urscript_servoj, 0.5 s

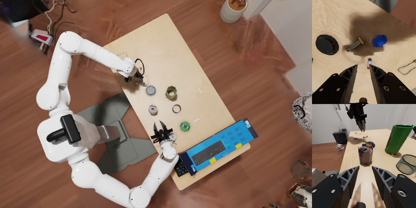R joints -24 -34 -12 -77 56 -15 49, 423 -119 69, 7 86 -51, 100 -9 0, 36. L joints -12 -38 40 -100 15 -6 -53, 444 256 76, 21 5 -98, -50 86 -6, 28. Camera 388 -162 1407, 6 12 -99, 90 -43 0
servoj([-0.4112, -0.5946, -0.2072, -1.3417, 0.9753, -0.2670, 0.8507]) # right
rq_move(146) # right
servoj([-0.2056, -0.6564, 0.6900, -1.7464, 0.2670, -0.1091, -0.9200]) # left
rq_move(168) # left

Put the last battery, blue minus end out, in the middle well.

rq_move(149) # right
servoj([-0.1988, -0.6415, 0.7499, -1.7912, 0.4246, -0.0403, -0.8942]) # left
rq_move(165) # left
